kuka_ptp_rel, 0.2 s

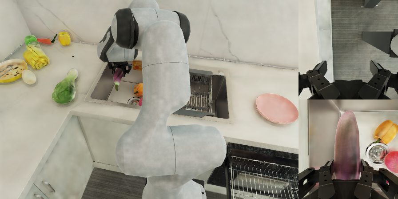R joints -73 49 12 -95 -1 153 -24, 358 -872 231, 21 -8 -97, -98 -8 -20, 48. L joints 0 -40 0 -153 -1 112 44, 329 249 542, -1 -1 -100, -100 -2 1, 85. Camera 4 -4 1006, 13 -67 -73, -98 -20 1

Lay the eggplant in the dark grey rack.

R: PTP_REL {A1 -2.60, A2 -4.71, A3 0.97, A4 -3.80, A5 0.66, A6 -1.19, A7 -1.69}
R: GRIP(7.6)
